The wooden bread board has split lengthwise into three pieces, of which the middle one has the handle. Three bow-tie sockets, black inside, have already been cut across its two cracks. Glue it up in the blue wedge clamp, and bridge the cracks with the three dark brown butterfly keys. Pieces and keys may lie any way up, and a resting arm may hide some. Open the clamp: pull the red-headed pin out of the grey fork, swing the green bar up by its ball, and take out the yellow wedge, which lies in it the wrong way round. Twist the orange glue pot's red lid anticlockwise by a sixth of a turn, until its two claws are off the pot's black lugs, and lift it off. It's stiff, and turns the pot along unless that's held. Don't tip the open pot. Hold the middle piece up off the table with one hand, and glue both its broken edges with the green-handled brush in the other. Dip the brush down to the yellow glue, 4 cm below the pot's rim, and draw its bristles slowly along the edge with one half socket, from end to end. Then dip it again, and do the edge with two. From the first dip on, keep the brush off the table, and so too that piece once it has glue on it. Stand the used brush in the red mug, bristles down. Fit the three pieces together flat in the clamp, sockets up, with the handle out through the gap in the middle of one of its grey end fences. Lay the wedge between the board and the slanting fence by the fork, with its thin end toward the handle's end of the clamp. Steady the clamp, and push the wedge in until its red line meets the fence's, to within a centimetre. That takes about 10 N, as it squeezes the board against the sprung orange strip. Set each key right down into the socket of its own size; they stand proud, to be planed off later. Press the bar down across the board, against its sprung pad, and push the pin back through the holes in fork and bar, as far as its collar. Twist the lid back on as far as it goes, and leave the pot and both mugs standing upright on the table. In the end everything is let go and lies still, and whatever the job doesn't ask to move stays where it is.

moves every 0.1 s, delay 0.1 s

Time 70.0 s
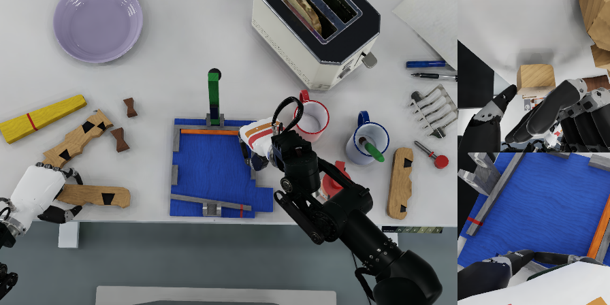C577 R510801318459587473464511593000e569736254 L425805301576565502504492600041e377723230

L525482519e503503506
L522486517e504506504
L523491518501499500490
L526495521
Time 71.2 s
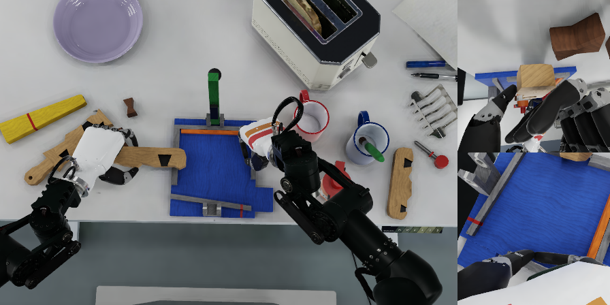C577 R510801318459587473464511593000e569736254 L455799320574567505501491600041e390732244

L523499508
L523499507
L529501509
L535499509500501499490
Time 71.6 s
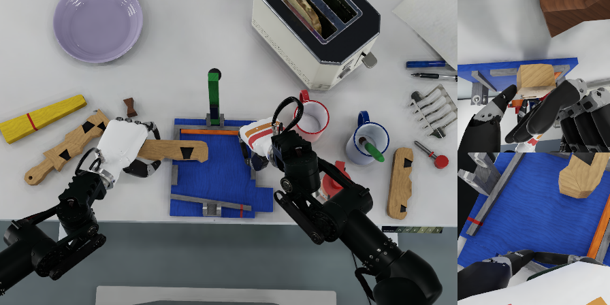C577 R510801318459587473464511593000e569736254 L467799323575566505500491600041e397735249

L522499507
L518499506
L519500505
L520499504500501499490
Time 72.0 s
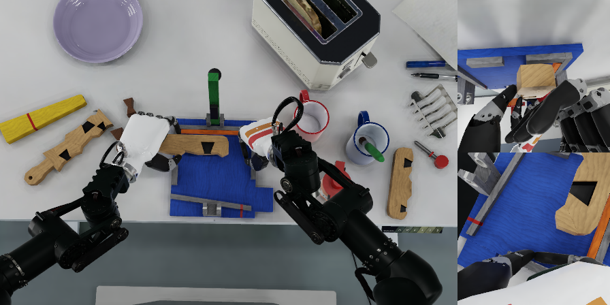C577 R510801318459587473464511593000e569736254 L476799326575566505501492600041e405738252

L515500504
L512500504
L509499503
L508498502
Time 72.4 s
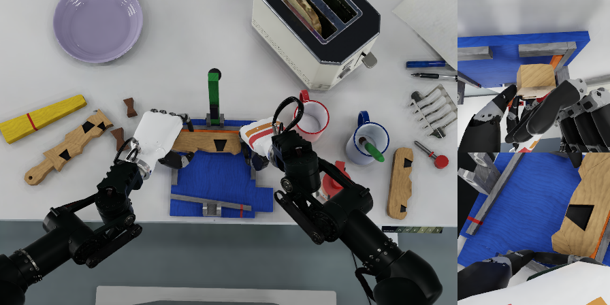C577 R510801318460588474464511593000e569736254 L482800327575565504501492600041e410739254

L509498502
R498500499 L511497502
R497500499 L512497501
R497500499 L512496501
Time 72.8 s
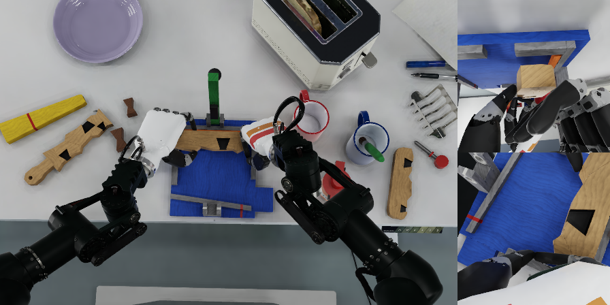C577 R510801318460588474464511593000e570736254 L484800328575566505501492600041e412739255

L507497501
L503498501
L502498501
L502498501
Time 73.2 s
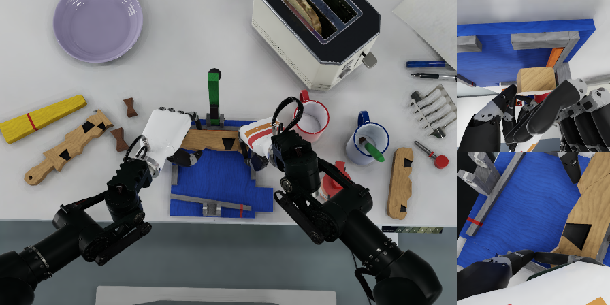C577 R510801318459587473464511593000e569736254 L486800328575565504501492600041e413739255

L502498500
L502498500
L502499500
L502499500
L502499500
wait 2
L501504500500500497490
L501508500500500494490
L499511499499499495490
L496511500499499497490
L497510500
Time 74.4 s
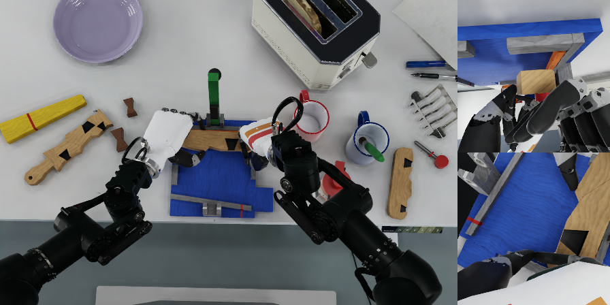C577 R510801318459587473464511593000e569736254 L487801328580560504502491600041e415741254

L496510500499499498490
L497507500
L497506500
L498506500
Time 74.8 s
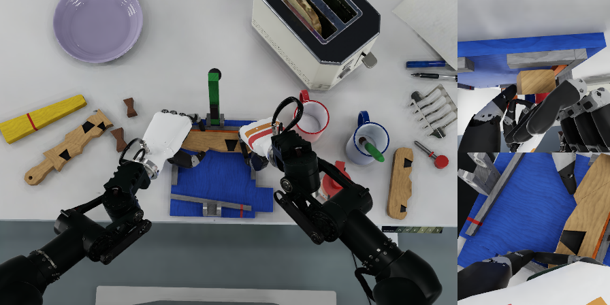C577 R510801318459587473464511593000e569736254 L487804328581558504502491600041e416742254

L497505499499499500519
L497504499499499500519
L497503500499499500516
L497502500499499501506
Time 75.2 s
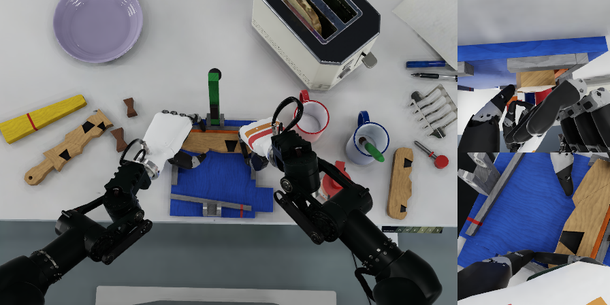C577 R510801318459587473464511593000e569736254 L487805328581558504501492600048e417742254

L497502499
L498502499
L497502500
L497502500
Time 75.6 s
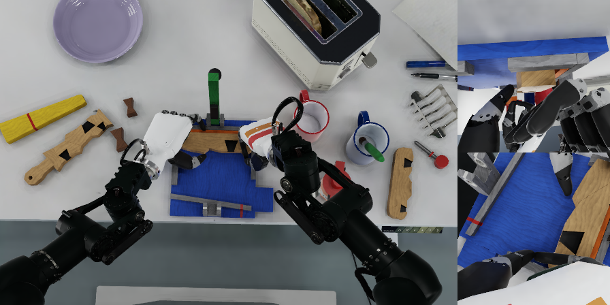C577 R510801318459587473464511593000e569736254 L487805328581558504501492600049e417742254

L498502500
hold
hold
hold
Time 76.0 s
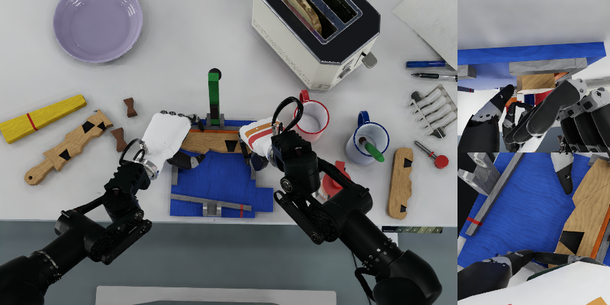C577 R510801318459587473464511593000e570736254 L487805328581559504500492600049e416742254

hold
R505497496502499499540 L498493500
R511494493503497499540 L496486499
R521491487505494498537 L495480500
R527489482507493498520 L496479501
R521493485506495498510 L498484502
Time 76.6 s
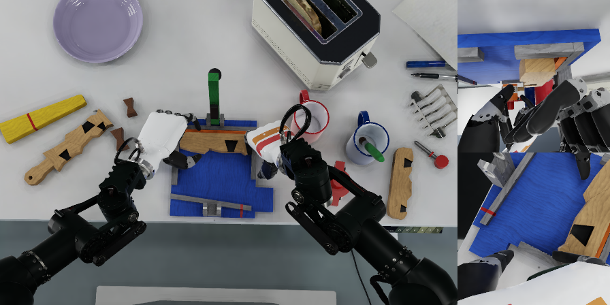C577 R515798314463590477459506591045e577735251 L485800328581559504500493600049e412740254

R522494485506494498500 L500492501
R525491482507493499500 L500497501
R531491480507493498500 L500498501
R519495487504496499500 L500498501
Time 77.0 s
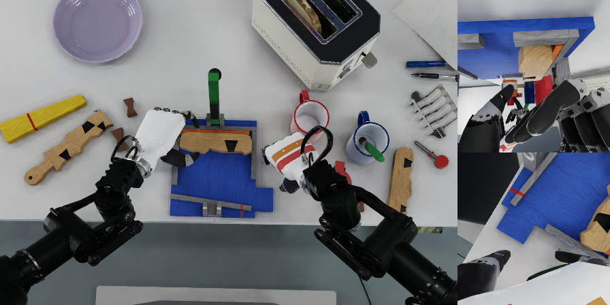C577 R525794307467593483450498587048e589732242 L484798328581559504500493600049e410739254

R520496487504496499500 L500498501
R525494483506493499500 L501498501
R532495480506493498500 L501498501
R520497487503496499500
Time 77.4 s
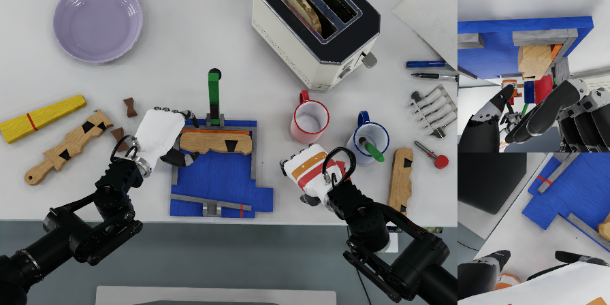C577 R534791301469594488443492582048e599726234 L484797328581559504500492600049e410739254

R521499488503496499500
R527497485506494500500
R535498482506494498500
R521500487503496498500
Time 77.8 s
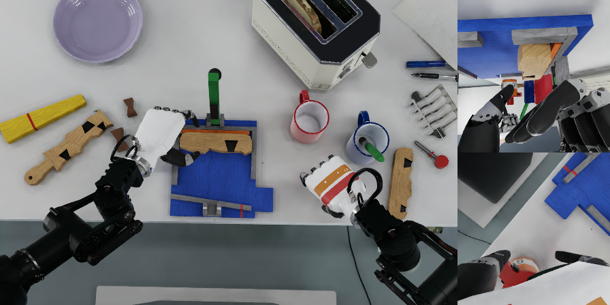C577 R544789296471595494437486576048e606718226 L484797328581559504501492600049e410739254

R522502490502496499500
R529502490504493499500
R539504490504494497500
R523503493502497498500
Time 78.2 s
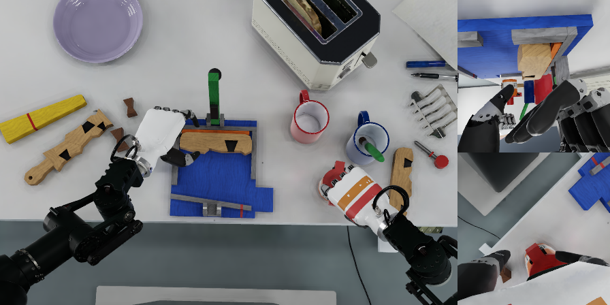C577 R555789292473596497430482569048e610711219 L484797328581559504501492600049e410739254

R523505497502496497500
R530507499503493497500
R539509500503493496500
R536510504502493495500
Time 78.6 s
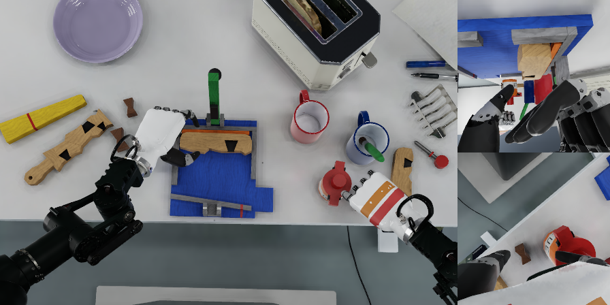C577 R566791291476597499424482562049e611708217 L484797328581559504501492600049e410739254

R534512508501493494500
R530511511501493495500
R519507508500496497500
R514506509500497497500
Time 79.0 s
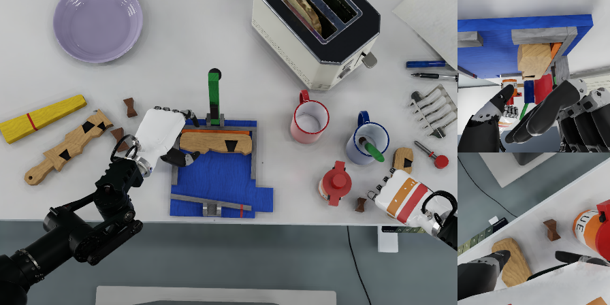C577 R579795293484599498417487554049e610709219 L484797328581559504501492600049e410739254

R513507509500496497500
R513506510500497497500e497500515
R511505508500497497500e497497515
R509503508500497497500
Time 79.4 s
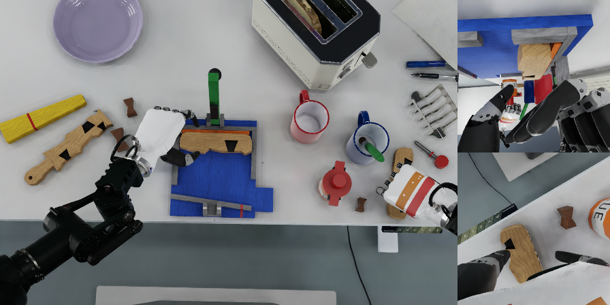C577 R584798296488599497414491550049e609711223 L484797328581559504501492600049e410739254

R505502505
R504502504
R504503504500498499500
R504503504e497496512
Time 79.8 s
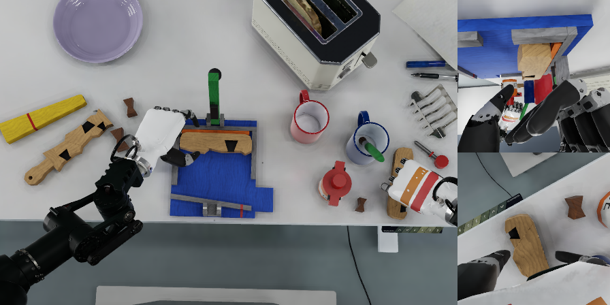C577 R587799298490599497413493548049e608711227 L484797328581559504501492600049e410739254

R504503504500498499500e497494513
R506502505
R502500504
hold
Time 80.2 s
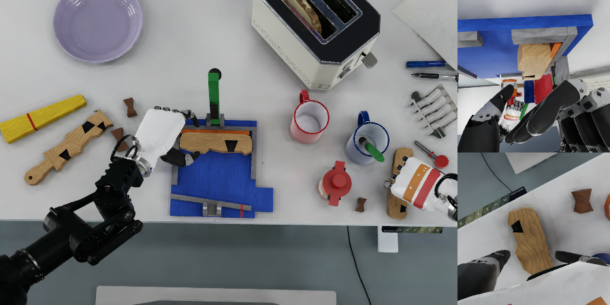C577 R589801300492600496412494546049e607711230 L484797328581559504501492600049e410739254

hold
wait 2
R499505500
R499510500
R500513499
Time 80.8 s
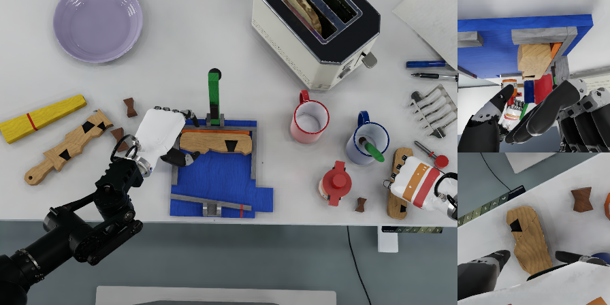C577 R589802300491600497411494546049e607711231 L484797328581559504501492600049e410739254

R501511499500500499500
R500509499e497500506
R500508499e497500507
R500506500
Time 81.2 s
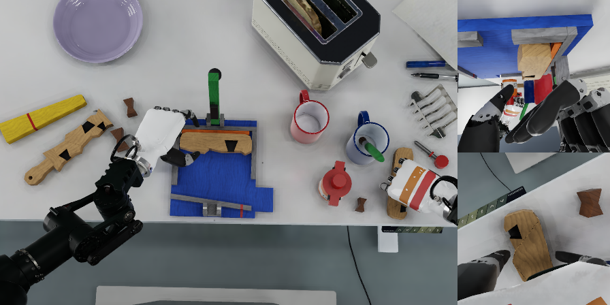C577 R588806300492600496411495546049e605713233 L484797328581559504501492600049e410739254

R500506501
R500507500
R500505499499500500460
R500502499499500500460
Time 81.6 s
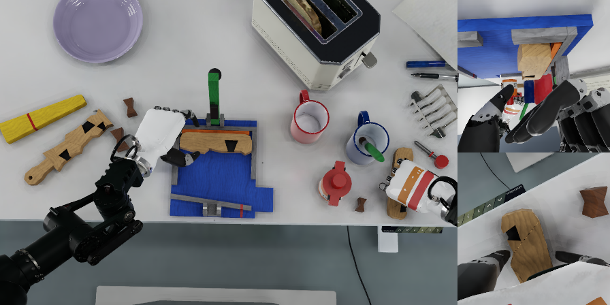C577 R588808300492600496411495546044e604715234 L484797328581559504501492600050e410739254

R500500500500500500466
R500500500500500500466
R500501500500500500466
hold
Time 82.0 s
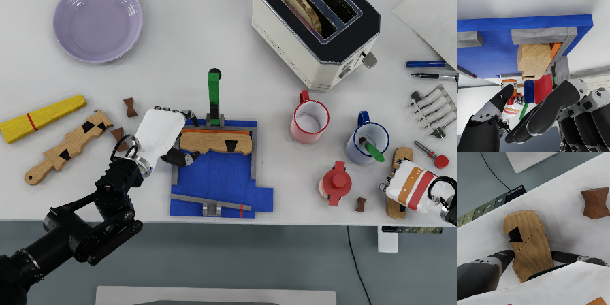C577 R588809300492600496411495546039e605715234 L484797328581559504501492600050e410739254

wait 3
R500496500
R500492500
R498482496500501500490
R496474492499501500490
R492470487498500500490
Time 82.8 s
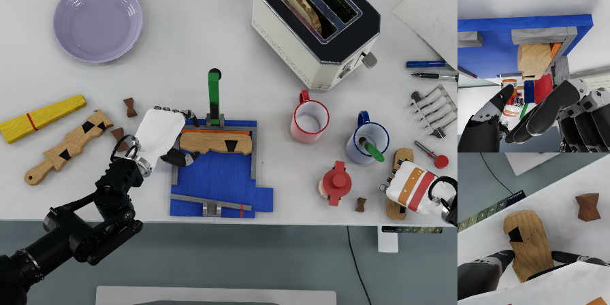C577 R587804298492600495412495546039e606711232 L484797328581559504500492600050e410739254

R489470485498499501490
R489474486
R486476486499498501490
R481476484498497501490
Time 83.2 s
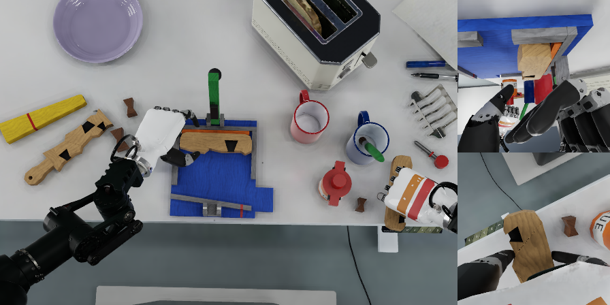C577 R583793292491599491411496545039e610701226 L484797328581559504500492600050e410739254

R479476484499497501490
R488485491
R485487493501496501490
R477483491500494502490e500487498
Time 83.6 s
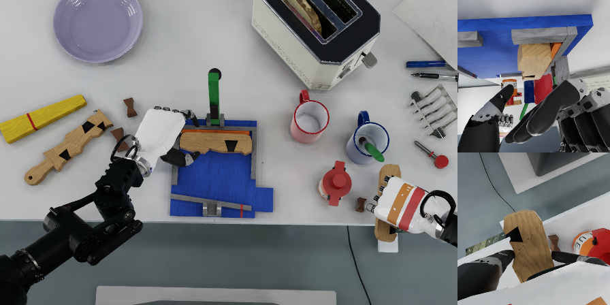C577 R575786286490599489409495542040e611694222 L484797328581559504500492600050e410739254

R472479489501493503490e500486497
R485486495501495501490
R483488496501494501490 L499496499501502500500
R475486494502491501490 L498492497501503500500
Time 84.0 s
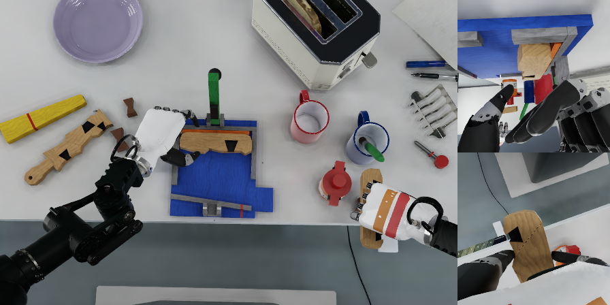C577 R566780283488599489406493534040e611691221 L484797328581559504501492600050e410739254

R468483494502490502490 L497491497501503501500
R481489497501494501490 L498495498
R480490499502493501490 L496488496501505502500
R472489498503490501490 L494480493501508503500
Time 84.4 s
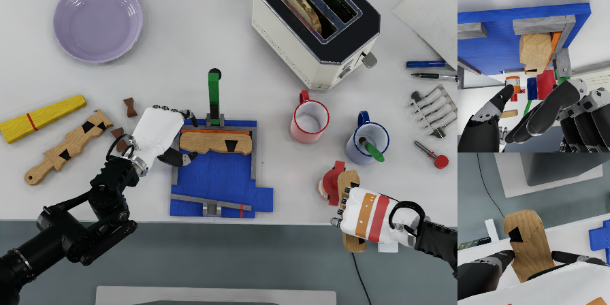C577 R557775281488599489403491523040e611690222 L483793327580559501505491599050e406737254

R466486497504488502490 L493475494501509502500
R467487498503488502490 L492472492501510502500
R467489500503487501490 L490468491502511503500
R466489501504487501490 L490466491503512504500
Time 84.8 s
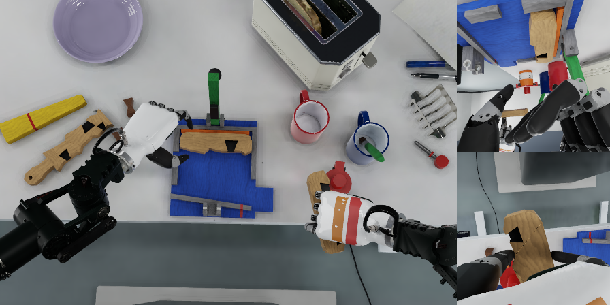C577 R544770280488599491401489506040e610692225 L480783323578562491519491598050e398730255

R479493501503493501490 L494479495502507502500
R480494501503493500490 L495479495501507502500
R473493502504490500490e491499522 L493473489500511503500
R465491502504487501490e488498527 L490466491502511503500
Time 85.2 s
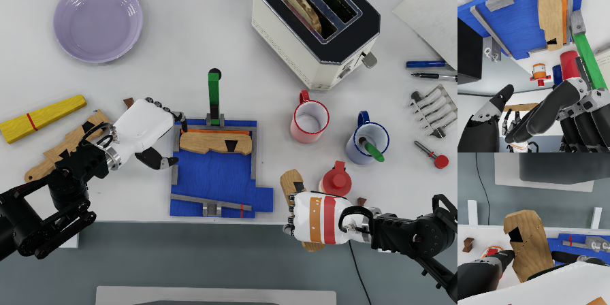C577 R534768280489599494401488493040e608694232 L477773320573566481533490594050e392722256

R465491504505487499490 L492468489502511504500
R465492504505487498490 L495469487502512504500
R467492503504488499490 L496472488502512503500
R467493504505489499490 L499477485501511503500
